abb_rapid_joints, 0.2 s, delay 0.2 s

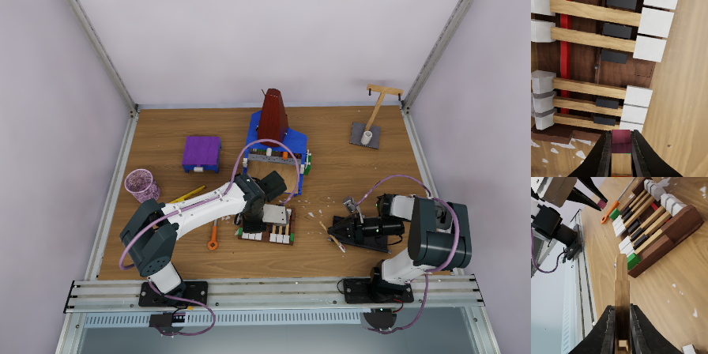R joints -11 90 30 -56 -70 -70, 163 -176 90, 3 95 -31, 67 -25 -70, 9. L joints -53 97 70 -60 0 35, 190 54 89, 4 -6 -100, -100 -4 -4, 12. Camera -146 26 968, 50 0 -87, -1 -100 -1
T_ROB_R: MoveAbsJ [-10.9,90.0,29.9,-56.4,-69.9,-70.4], vmax, fine, tool0;
T_ROB_R: g_MoveTo 9.3;
T_ROB_L: MoveAbsJ [-52.8,96.6,70.4,-59.7,0.0,35.2], vmax, fine, tool0;
T_ROB_L: g_MoveTo 12.2;

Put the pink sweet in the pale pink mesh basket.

T_ROB_R: g_MoveTo 0.0;
T_ROB_L: MoveAbsJ [-43.2,90.9,66.8,-64.3,-0.4,29.9], vmax, fine, tool0;
T_ROB_L: g_MoveTo 7.7;
